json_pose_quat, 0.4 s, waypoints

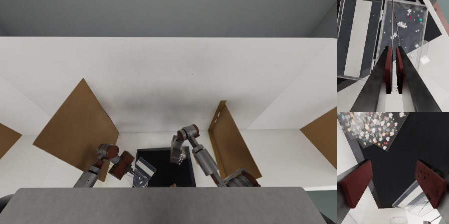R 379 -43 129, 2 14 -99, -100 8 0, 50. L 275 238 77, -18 -38 -91, -90 44 0, 4. Base. Camera 63 -3 970, 66 -1 -75, -1 -100 1
{"right": {"position": [0.379, -0.043, 0.129], "rotation": [0.053, -0.675, 0.734, 0.046], "gripper": 0.050}, "left": {"position": [0.275, 0.238, 0.077], "rotation": [0.182, 0.517, -0.828, 0.115], "gripper": 0.004}, "base": [0.000, 0.000, 0.000]}

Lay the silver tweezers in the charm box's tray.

{"right": {"position": [0.380, -0.044, 0.129], "rotation": [0.053, -0.675, 0.735, 0.046], "gripper": 0.051}, "left": {"position": [0.278, 0.246, 0.058], "rotation": [0.181, 0.517, -0.829, 0.116], "gripper": 0.000}}
